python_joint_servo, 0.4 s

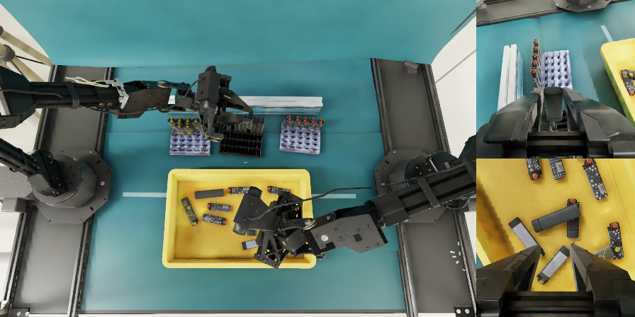R joints 22 10 14 -19 53 55, -109 -44 117, 17 33 -93, 92 -40 3, 31. L joints 29 6 34 -113 32 138, 145 -7 164, -6 -92 -38, -99 12 -12, 20. Camera -158 24 806, 29 -1 -96, 0 -100 1
right.servo_j([0.385, 0.175, 0.243, -0.330, 0.930, 0.952])
right.gripper.move(0.031)
left.servo_j([0.504, 0.105, 0.592, -1.966, 0.567, 2.403])
left.gripper.move(0.020)

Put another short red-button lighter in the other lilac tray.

right.servo_j([0.334, 0.253, 0.157, -0.276, 0.897, 0.865])
right.gripper.move(0.032)
left.servo_j([0.492, 0.107, 0.609, -1.995, 0.580, 2.424])
left.gripper.move(0.004)
